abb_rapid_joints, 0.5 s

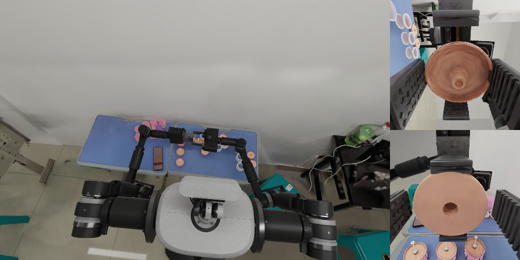R joints -74 93 71 -76 91 69 -88, 484 67 209, 4 100 -1, 100 -4 0, 69. L joints -102 -97 99 -94 -83 83 -16, 484 80 211, -4 -100 1, -1 1 100, 51. Camera -91 36 1301, 50 3 -87, 8 -100 1
T_ROB_R: MoveAbsJ [-74.4,92.6,71.4,-76.1,91.4,69.4,-88.2], vmax, fine, tool0;
T_ROB_R: g_MoveTo 69.2;
T_ROB_L: MoveAbsJ [-101.8,-96.9,99.4,-93.9,-83.4,82.8,-16.2], vmax, fine, tool0;
T_ROB_L: g_MoveTo 50.5;

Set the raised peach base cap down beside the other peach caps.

T_ROB_R: MoveAbsJ [-74.4,92.6,71.4,-76.1,91.3,69.4,-88.2], vmax, fine, tool0;
T_ROB_R: g_MoveTo 64.4;
T_ROB_L: MoveAbsJ [-101.6,-96.4,99.9,-94.3,-83.2,82.4,-16.5], vmax, fine, tool0;
T_ROB_L: g_MoveTo 44.8;
